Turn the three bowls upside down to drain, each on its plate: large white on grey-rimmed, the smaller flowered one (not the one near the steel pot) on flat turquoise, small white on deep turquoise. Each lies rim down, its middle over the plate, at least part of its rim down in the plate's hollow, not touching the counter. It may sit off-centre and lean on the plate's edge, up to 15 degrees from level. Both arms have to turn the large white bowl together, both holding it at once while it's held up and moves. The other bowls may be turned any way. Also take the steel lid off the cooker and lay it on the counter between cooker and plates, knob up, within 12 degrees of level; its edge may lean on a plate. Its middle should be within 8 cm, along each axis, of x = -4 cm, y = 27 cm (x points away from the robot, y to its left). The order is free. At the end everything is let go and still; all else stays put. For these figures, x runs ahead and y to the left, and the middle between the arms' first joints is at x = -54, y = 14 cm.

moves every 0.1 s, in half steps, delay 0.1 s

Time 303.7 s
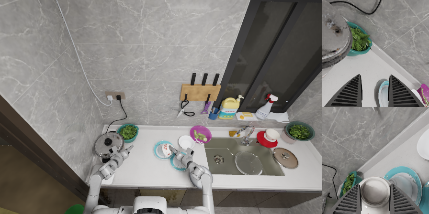C546 R531803423456545578568573496060e565782280 L441788416521558579578442522057e393768276

R538518488501494445490 L390476498512498557505e425428488
R541518489501494445490 L374484509511498555509
R541518489501494445490 L372492513509498551507
R543516489501494445490 L379502514506498546509
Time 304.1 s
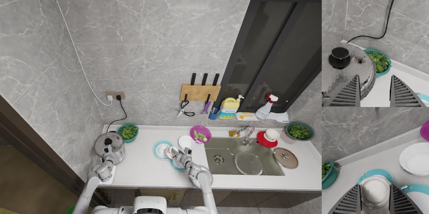C546 R539808420474558577591542499060e571781281 L417782417497554584594474520065e382758273

R543516491501494443490 L385506515505500540506
R545546490502496453490 L415508512503500528505
R547576490502496463490 L442510506501500520500
R540598487499498480490 L472504503502500510500
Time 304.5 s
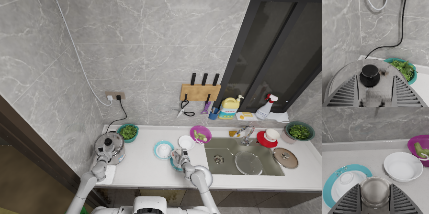C546 R547815419493563578600508503059e576779281 L397783420484548586598497520073e377751270

R535600488497500492490 L490502502
R525576490 L496498503e508512501
R517554491 L496496503e509514503
R509538494
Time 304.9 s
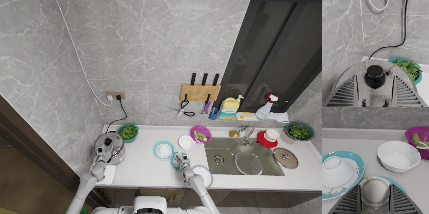C546 R552831418496563577600502504059e580777275 L394783421482548586598500520073e377750269

R507532495 L500494502
R506528497 L500496502
R506526497
R506516497
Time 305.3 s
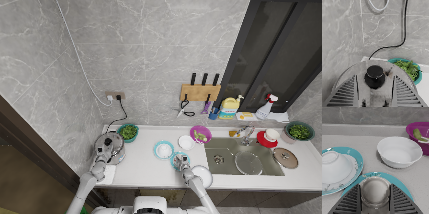C546 R552836418496563577600502504059e580777274 L394783421482548586598500520073e377751269

R506508497
R506506497
R506506497
R506506497
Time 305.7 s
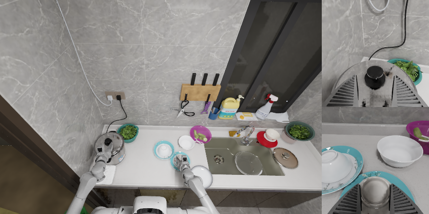C546 R552837418496564577600502504059e580777274 L394783421482547586598500521073e377751269

R504504497
R504502497
hold
hold
